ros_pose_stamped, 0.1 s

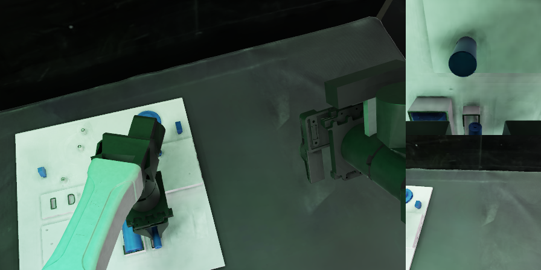R 340 -244 236, 76 1 -65, 2 -100 0, 73. L 337 52 39, -9 2 -100, -8 -100 -1, 11. Camera 182 -7 757, 41 -11 -91, -31 -95 -2
right_pose: {position: {x: 0.3402, y: -0.2438, z: 0.2363}, orientation: {x: -0.909, y: -0.007, z: -0.416, w: 0.004}}
right_gripper: {position: 0.0734}
left_pose: {position: {x: 0.3375, y: 0.0518, z: 0.0390}, orientation: {x: -0.998, y: 0.037, z: 0.045, w: 0.007}}
left_gripper: {position: 0.0111}

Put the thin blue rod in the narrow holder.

right_pose: {position: {x: 0.3401, y: -0.2438, z: 0.2361}, orientation: {x: -0.910, y: -0.007, z: -0.415, w: 0.004}}
left_pose: {position: {x: 0.3370, y: 0.0520, z: 0.0446}, orientation: {x: -0.999, y: 0.038, z: 0.037, w: 0.003}}
left_gripper: {position: 0.0000}
